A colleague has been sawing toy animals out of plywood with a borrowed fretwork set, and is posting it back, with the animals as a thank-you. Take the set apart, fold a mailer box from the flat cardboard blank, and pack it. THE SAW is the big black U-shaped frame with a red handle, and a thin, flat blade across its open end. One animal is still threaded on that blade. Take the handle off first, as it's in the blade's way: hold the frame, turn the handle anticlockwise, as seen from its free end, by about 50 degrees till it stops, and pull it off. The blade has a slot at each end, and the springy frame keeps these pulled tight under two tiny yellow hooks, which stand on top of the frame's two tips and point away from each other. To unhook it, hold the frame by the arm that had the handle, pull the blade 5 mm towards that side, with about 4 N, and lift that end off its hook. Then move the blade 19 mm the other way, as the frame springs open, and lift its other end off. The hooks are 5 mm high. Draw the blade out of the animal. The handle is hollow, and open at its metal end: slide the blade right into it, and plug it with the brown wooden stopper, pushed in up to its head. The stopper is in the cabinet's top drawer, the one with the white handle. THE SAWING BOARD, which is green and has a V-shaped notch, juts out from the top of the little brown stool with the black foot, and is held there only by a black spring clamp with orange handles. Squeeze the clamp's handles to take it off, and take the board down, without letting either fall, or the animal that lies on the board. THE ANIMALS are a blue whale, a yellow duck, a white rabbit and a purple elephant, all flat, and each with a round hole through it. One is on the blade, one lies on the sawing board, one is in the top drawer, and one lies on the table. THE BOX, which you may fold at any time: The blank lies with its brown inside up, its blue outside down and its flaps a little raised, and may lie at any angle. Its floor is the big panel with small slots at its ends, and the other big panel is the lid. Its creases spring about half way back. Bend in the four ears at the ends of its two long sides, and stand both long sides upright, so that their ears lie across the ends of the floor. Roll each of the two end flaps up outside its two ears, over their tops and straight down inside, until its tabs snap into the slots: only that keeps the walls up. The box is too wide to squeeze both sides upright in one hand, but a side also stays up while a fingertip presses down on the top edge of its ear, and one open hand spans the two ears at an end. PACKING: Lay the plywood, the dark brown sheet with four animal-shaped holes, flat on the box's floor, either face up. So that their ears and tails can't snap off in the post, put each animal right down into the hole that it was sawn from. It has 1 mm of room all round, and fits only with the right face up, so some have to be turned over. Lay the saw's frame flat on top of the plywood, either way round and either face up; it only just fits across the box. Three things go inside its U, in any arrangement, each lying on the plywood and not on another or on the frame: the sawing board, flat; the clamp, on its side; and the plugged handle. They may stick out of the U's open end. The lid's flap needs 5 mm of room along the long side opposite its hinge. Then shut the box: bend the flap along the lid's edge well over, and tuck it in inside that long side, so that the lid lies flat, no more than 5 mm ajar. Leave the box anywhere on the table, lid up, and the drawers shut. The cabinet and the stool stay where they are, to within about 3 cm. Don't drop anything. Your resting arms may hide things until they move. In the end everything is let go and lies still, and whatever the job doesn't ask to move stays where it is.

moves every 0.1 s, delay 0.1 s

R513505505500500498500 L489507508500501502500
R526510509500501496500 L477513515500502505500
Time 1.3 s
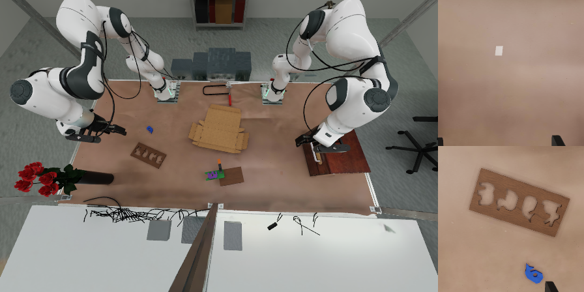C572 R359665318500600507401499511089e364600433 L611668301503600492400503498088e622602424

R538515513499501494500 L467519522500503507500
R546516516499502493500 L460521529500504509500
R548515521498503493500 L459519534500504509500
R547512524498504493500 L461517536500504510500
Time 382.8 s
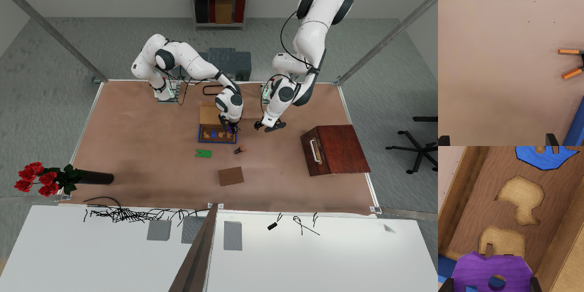C572 R522742359499600498467502594066e430641432 L572711348500600500405500469079e619596447

R521511506502506499490
R516513503503504499490
R513514502503502499490
R510516501503501499490
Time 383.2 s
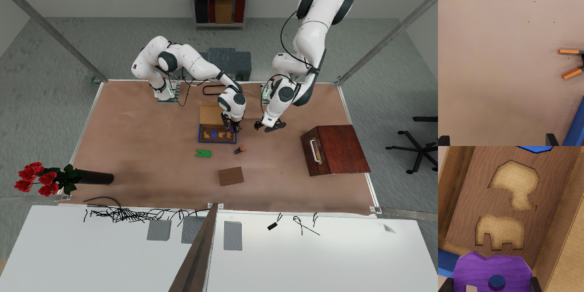C572 R526743361499600498473502596066e432645432 L572711348500600500405500469079e619596447

R510517501503501499490
R509518501503501498490
R510516501503500498490
R510513501502500498490
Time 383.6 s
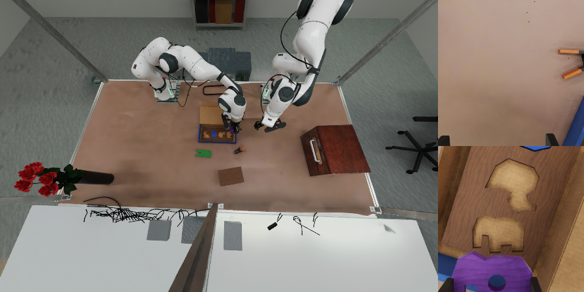C572 R526746361498600498474501596066e433646432 L572711348500600500405500469079e619596447

R511510500502500497490
R512509500502500497490
R512508500502500497490
R511508500502500497490
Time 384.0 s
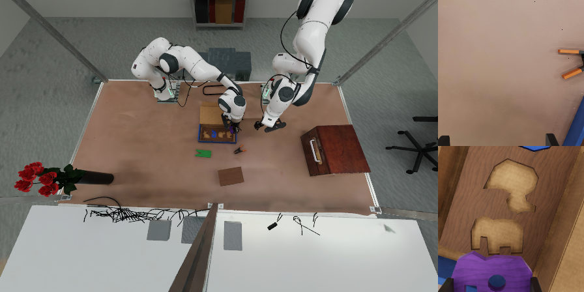C572 R526746361498600499474501597066e433647432 L572711348500600500405500469079e619596447

R510507498
R508506497
R505503497
R503500498
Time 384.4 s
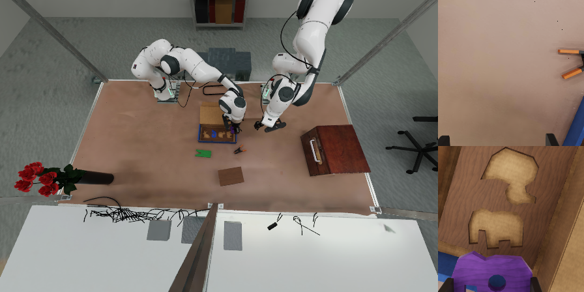C572 R528749362500600500475500597066e434649431 L572711348500600500405500469079e619596447

R501498499
R499497500
R498497501
R498498502
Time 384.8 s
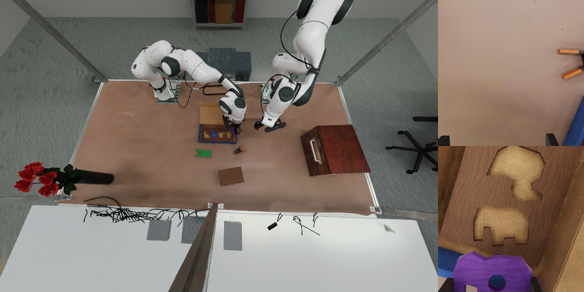C572 R529749361501600499474501597066e434650431 L572711348500600500405500469079e619596447

R497499503
R498499503
R498499503
R497499503
R497499503
R497499503
R498499503
R498499503
R498499502
R498498502
R498498502
R499498502
R500498502
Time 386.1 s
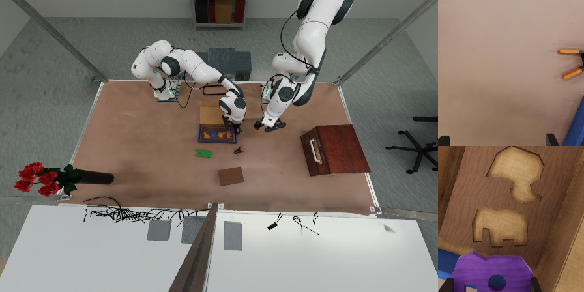C572 R528749361501600500474500597066e434650431 L572711348500600500405500469079e619596447

hold
hold
hold
hold
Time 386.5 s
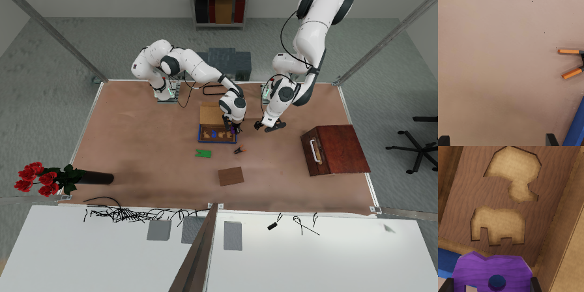C572 R528748362501600500474500597066e434649431 L572711348500600500405500469079e619596447

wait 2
R488509496
R478517494500501500490
R478516493
R481519493
R486519495
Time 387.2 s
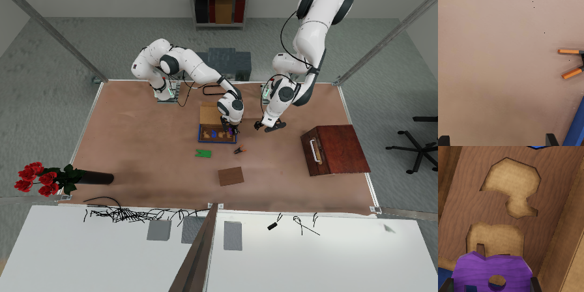C572 R523753361499600501474499597066e433648431 L572711348500600500405500469079e619596447

R493514496
R497515497
R500515497
R502513497
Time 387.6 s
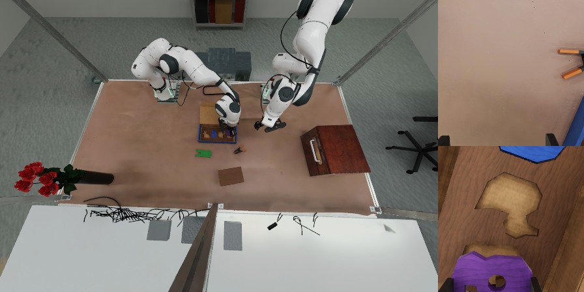C572 R519758360498600501474499597066e433647431 L572711348500600500405500469079e619596447

R503513496
R504513495
R505512494
R506512494
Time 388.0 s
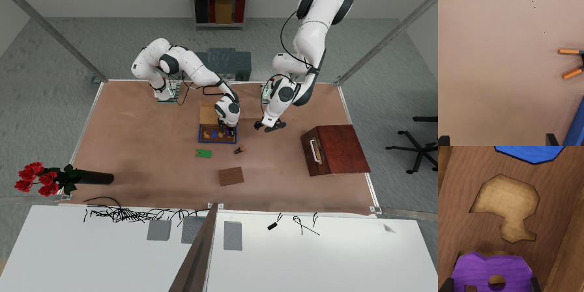C572 R519760361498600501474499597066e433647431 L572711348500600500405500469079e619596447

R506511493
R507511493
R507512492
R507512492
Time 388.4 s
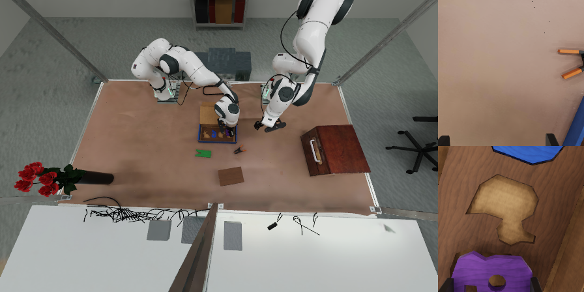C572 R518761361498600501474498597066e433647431 L572711348500600500405500469079e619596447

R507513492
R507513492
R508513492
R508512492
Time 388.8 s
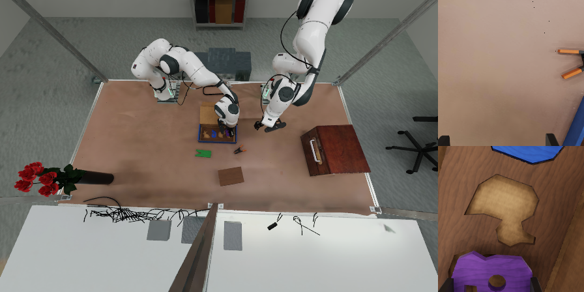C572 R518762362498600501474498597066e433648431 L572711348500600500405500469079e619596447

R508510491
R508509491
R508509491
R507508492
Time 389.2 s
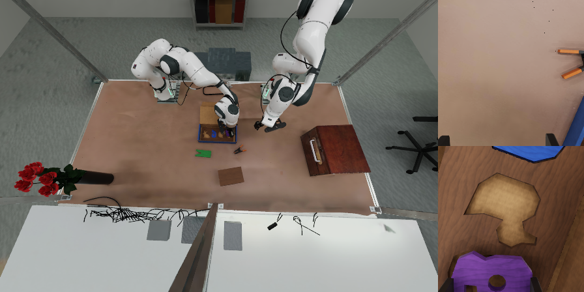C572 R519763361499600501475499597066e433649431 L572711348500600500405500469079e619596447

R506506494
R506503496
R504500498
R503499500
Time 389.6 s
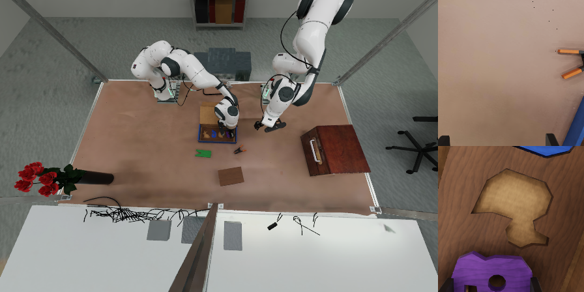C572 R520765359501600500475500597066e434651430 L572711348500600500405500469079e619596447

R500498501
R499498501
R498499501
R497499501
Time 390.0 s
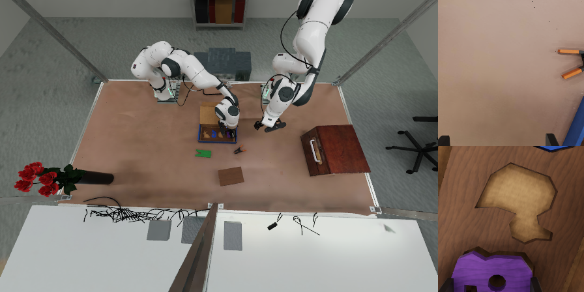C572 R521765359501600500474500597066e434651430 L572711348500600500405500469079e619596447

R497499501
R497499501
R497499502
R498499502
R498499502
R498499502
R499499501
R499499501
R499499501
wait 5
R499499502
R499500502
R499500502
R499499502
hold
hold
hold
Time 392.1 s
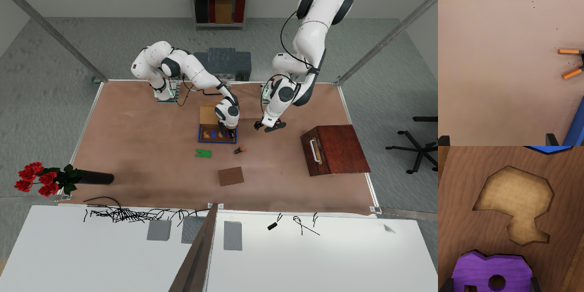C572 R520765360501600501475500597066e434651430 L572711348500600500405500469079e619596447

hold
hold
hold
hold
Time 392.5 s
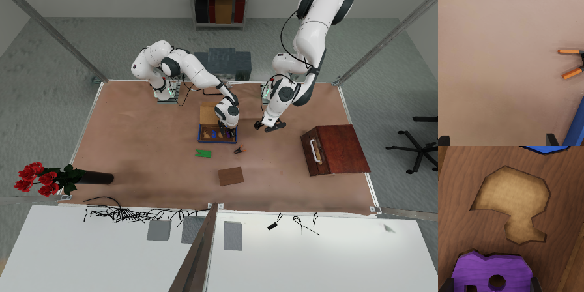C572 R520765360500600501475499597066e434650430 L572711348500600500405500469079e619596447

hold
R501501498
R501501498
R501502498
R501502498
R501503499
R501504499
R501505498
R502506498
R502506498
R502507498
R502508498
R502509498
R503508497
R503507497
R503506496
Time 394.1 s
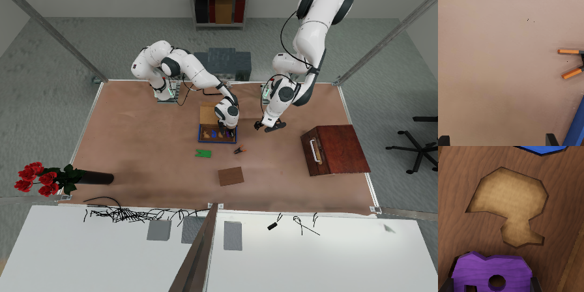C572 R520766361500600501475499597066e434650430 L572711348500600500405500469079e619596447

R503506496
R503506496
R503506497
R503506497
R503505497
R503504497
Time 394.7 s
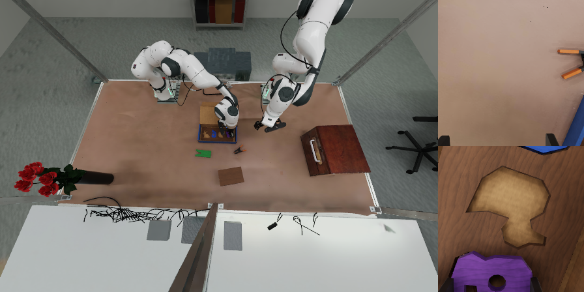C572 R520766360501600501475499597066e434651430 L572711348500600500405500469079e619596447

R503504497
R503503497
R502503497
R502503497
R502502498
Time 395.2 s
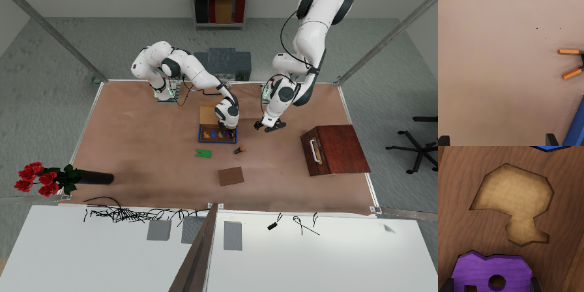C572 R520767360501600500475500597066e434651430 L572711348500600500405500469079e619596447

R502499498
R502499498
R501499498
R501499498
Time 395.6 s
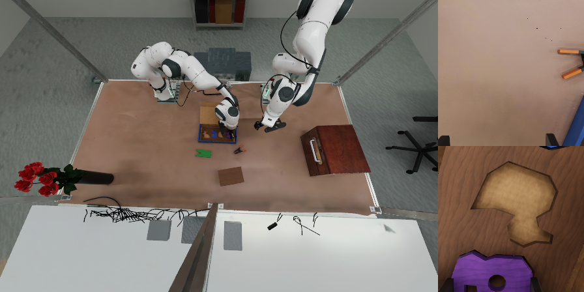C572 R521767359501600500475500597066e434652430 L572711348500600500405500469079e619596447

hold
R500500499
R500501499
hold
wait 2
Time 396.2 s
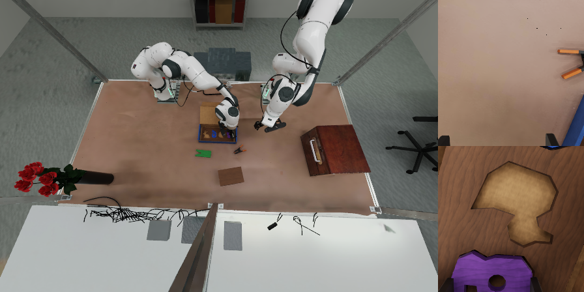C572 R521767359501600500475500597066e434653429 L572711348500600500405500469079e619596447

hold
hold
hold
hold
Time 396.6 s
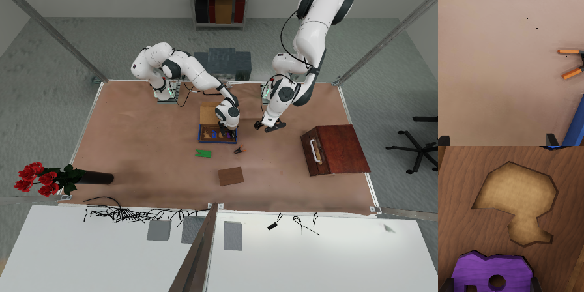C572 R521767359501600500475500597066e434653429 L572711348500600500405500469079e619596447

hold
R499501501500501501514
R499500501500501501508
R499501501500500501508
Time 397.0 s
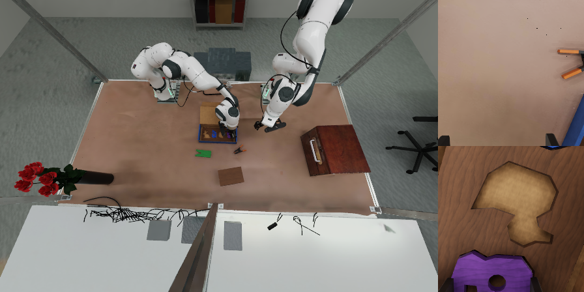C572 R521767359501600500475500597068e434653429 L572711348500600500405500469079e619596447

hold
R499498501
R498498501
R498498501
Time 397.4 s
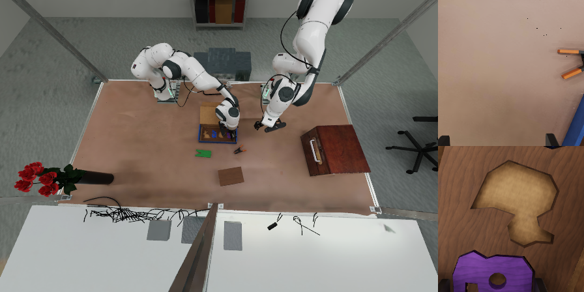C572 R521768359501600500475500597073e434654429 L572711348500600500405500469079e619596447

R498498501
R498498501
R498498501
R499499501
hold
R499488501
R499478501
R501467501
